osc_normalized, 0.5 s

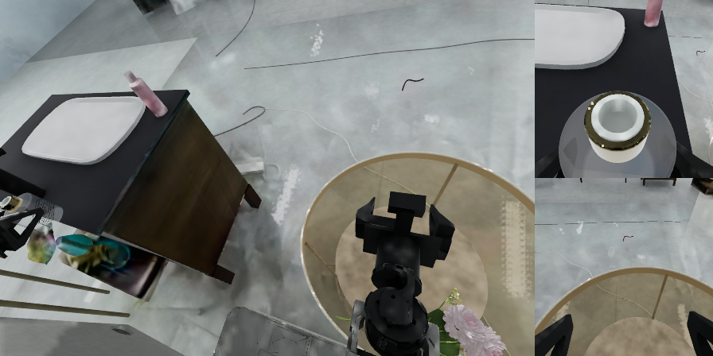R 442 -258 269, 93 -3 -36, -2 -100 2, 89. L 236 470 411, 90 6 -43, 8 -100 1, 65. Camera 220 -219 728, 43 41 -80, 30 -90 -30

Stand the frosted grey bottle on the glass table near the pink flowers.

[0.000, 0.000, 0.000, 0.000, 0.000, 0.000, -1.00, 0.011, -0.040, 0.013, 0.003, -0.007, -0.029, 0.47]
